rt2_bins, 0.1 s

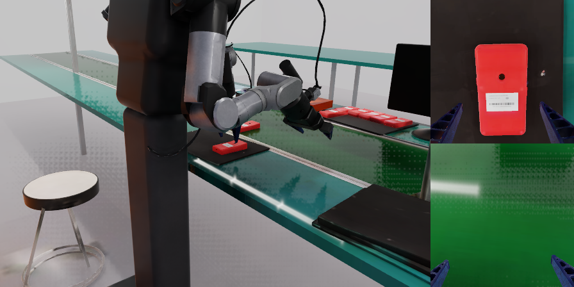R 431 -235 89, 79 9 -61, 13 -99 1, 103. L 245 -2 54, 23 -1 -97, -4 -100 0, 85. Camera -602 -1015 474, 58 75 -32, 79 -61 0

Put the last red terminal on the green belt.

0 128 128 128 128 128 128 0 129 127 126 128 128 128 45
